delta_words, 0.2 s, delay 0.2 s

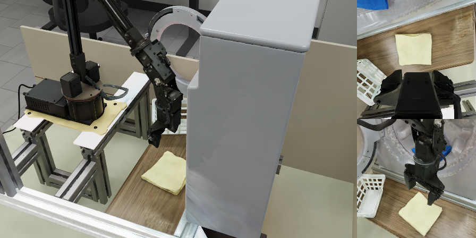R -31 574 625, -1 100 3, -60 2 -80, 56. Camera 705, 0 64 77, 100 0 0

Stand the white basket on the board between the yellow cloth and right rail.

R right 8 down 3 away 34 tipaway 2 ccw 9 tipright 1
